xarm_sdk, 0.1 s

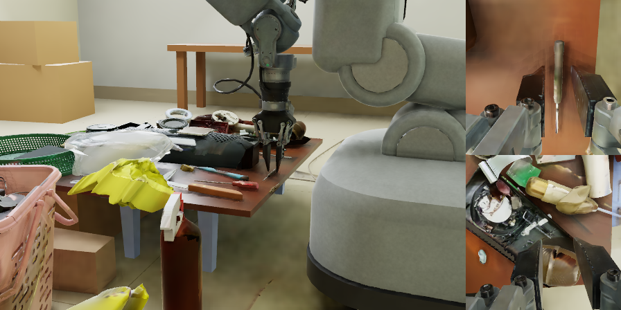R 261 -315 130, 0 -1 -100, -1 -100 1, 25. L 160 8 17, 0 0 -100, -100 4 0, 19. Camera -143 1069 318, 34 -91 -24, -94 -35 0
right.set_servo_cartesian([260.8, -315.4, 130.5, 179.6, 0.0, -0.6])
right.set_gripper_position(210)
left.set_servo_cartesian([159.6, 8.2, 17.2, -179.9, 0.1, -92.4])
left.set_gripper_position(160)

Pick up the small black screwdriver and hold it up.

right.set_gripper_position(221)
left.set_servo_cartesian([158.8, 8.1, 11.0, -180.1, 0.0, -92.4])
left.set_gripper_position(156)
